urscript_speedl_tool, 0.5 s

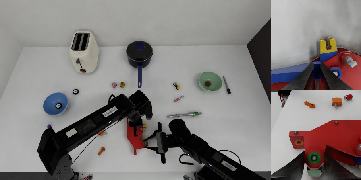R 43 749 90, -87 49 -4, -4 1 100, 27. L 9 739 197, 26 96 1, 4 0 -100, 8. Camera 805, -1 90 44, 100 1 0

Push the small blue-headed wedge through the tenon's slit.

speedl(in_tool([0.000, 0.000, 0.000, 0.00, 0.00, 0.00]), a=5) # right
rq_move(255) # right
speedl(in_tool([0.003, 0.000, 0.002, 0.00, -0.02, -0.01]), a=5) # left
rq_move(255) # left
